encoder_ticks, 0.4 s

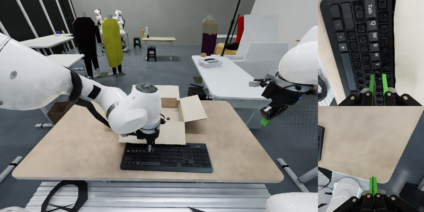R joints -1 -44 -9 -148 -6 104 -24, 314 -474 214, 0 0 -100, 34 -94 0, 0. L joints -49 -2 -6 -138 3 138 -141, 293 6 50, 5 0 -100, 100 -6 5, 14. Camera -53 -23 574, 79 -1 -61, 0 -100 2
2035,1549,1947,359,1978,3233,1777,0,1489,2030,1980,478,2081,3622,445,14

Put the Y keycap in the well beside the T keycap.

2035,1549,1947,359,1978,3233,1777,0,1489,2044,1978,469,2087,3647,418,0
